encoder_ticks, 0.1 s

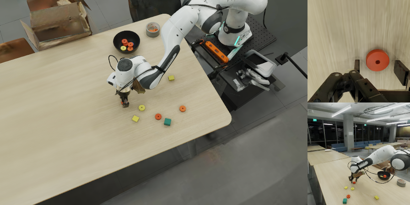R joints 5 65 -3 -58 0 132 18, 807 33 16, 12 -3 -99, 25 97 0, 55. Camera 1014 682 1303, -25 -38 -89, -85 53 0
2100,2793,2014,1386,2051,3550,2249,55

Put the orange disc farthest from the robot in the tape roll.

2099,2794,2016,1388,2053,3544,2250,54
